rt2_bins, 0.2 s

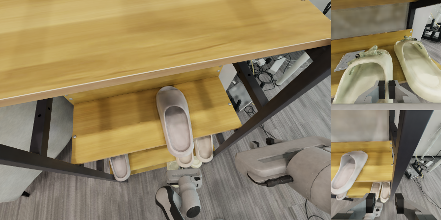R 341 -245 817, 64 0 -77, -1 -100 0, 31. L 402 -105 174, 79 -7 -61, -15 -99 -8, 6. Camera 290 12 1216, 44 -9 -89, -22 -98 -1

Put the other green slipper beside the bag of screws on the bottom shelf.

0 128 128 128 128 128 128 151 147 121 125 128 125 128 255
